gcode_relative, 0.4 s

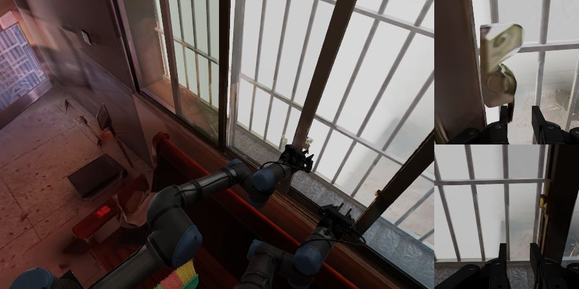R 889 -233 406, 97 0 -26, 0 -100 0, 27. L 1036 5 386, 96 -12 -26, -13 -99 -1, 27. Camera 207 -236 1359, 47 44 -76, 69 -73 0

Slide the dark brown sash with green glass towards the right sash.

T1 G91 G1 X0.0 Y0.0 Z0.0 A0.0 B0.0 C0.0 S26.9
T2 G91 G1 X-35.2 Y4.3 Z3.9 A0.0 B0.0 C-0.3 S26.1
